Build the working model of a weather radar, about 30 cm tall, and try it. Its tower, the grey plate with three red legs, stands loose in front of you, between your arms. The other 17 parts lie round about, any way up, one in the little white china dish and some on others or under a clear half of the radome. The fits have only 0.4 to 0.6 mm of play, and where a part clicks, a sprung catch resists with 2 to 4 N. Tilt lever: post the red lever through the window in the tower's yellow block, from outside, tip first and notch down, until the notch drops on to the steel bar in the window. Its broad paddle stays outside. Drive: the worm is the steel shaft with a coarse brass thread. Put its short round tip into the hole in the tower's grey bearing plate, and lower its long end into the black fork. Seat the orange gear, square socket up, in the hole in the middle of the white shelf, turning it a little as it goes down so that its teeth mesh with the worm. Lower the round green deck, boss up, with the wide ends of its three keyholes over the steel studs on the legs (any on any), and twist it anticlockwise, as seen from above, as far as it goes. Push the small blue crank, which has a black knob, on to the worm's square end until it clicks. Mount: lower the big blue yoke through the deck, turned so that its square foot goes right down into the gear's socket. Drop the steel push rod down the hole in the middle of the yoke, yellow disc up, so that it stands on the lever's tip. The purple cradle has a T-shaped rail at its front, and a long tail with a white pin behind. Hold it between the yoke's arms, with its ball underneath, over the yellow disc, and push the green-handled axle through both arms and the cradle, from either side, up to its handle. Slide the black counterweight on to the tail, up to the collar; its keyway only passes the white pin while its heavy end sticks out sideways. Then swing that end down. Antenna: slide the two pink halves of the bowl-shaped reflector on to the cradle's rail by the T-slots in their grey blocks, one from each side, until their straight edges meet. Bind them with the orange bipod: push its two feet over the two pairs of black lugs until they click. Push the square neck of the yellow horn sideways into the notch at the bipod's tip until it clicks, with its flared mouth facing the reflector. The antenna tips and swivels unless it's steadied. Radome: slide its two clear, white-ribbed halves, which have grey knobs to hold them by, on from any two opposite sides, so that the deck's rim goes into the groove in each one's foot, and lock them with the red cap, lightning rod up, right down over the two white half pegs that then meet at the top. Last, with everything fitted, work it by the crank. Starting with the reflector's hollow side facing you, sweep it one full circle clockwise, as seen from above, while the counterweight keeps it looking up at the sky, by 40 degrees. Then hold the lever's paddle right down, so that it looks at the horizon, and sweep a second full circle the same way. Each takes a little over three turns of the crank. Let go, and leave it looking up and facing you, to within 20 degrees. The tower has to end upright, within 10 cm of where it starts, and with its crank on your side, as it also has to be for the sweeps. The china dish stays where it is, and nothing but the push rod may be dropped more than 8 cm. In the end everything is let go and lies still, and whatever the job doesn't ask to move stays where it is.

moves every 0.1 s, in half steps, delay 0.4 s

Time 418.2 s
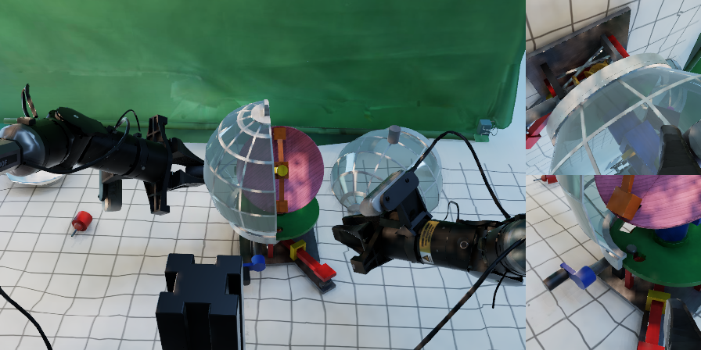C540 R532648397431542559566500576017 L480643421565562544492447585020

L512506501
L512504501
L512504499
L514502501
L514502501496500500490
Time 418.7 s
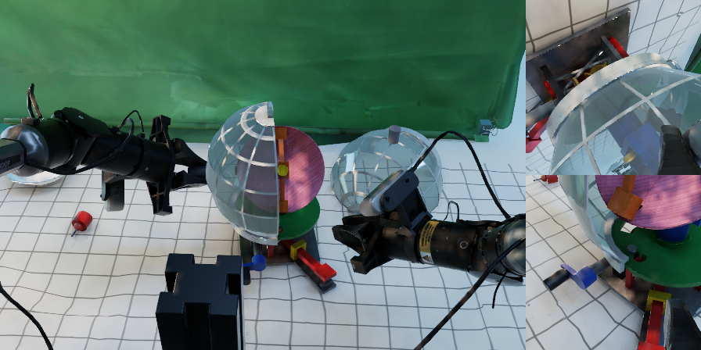C540 R532648397431542559566500576017 L481643421563563545493447585020

L516502501
L514502501
L514502499
L512502499
L512502499
